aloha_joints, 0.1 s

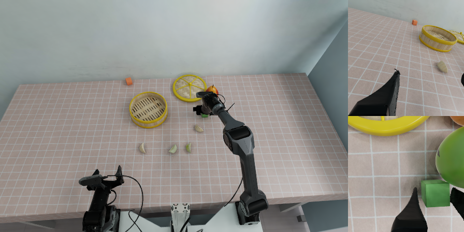R joints 15 133 -109 -8 54 24, 517 -185 29, 30 -4 -95, -8 -100 1, 55. L joints -1 1 0 2 24 -14, 171 297 127, 93 -1 -36, 6 -98 19, 100. Camera -159 10 1023, 56 -1 -83, -5 -100 -2
[-0.023, 0.009, 0.004, 0.035, 0.425, -0.244, 1.00, 0.258, 2.328, -1.904, -0.147, 0.943, 0.414, 0.55]

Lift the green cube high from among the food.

[-0.023, 0.009, 0.004, 0.035, 0.425, -0.244, 1.00, 0.258, 2.328, -1.904, -0.147, 0.943, 0.414, 0.18]
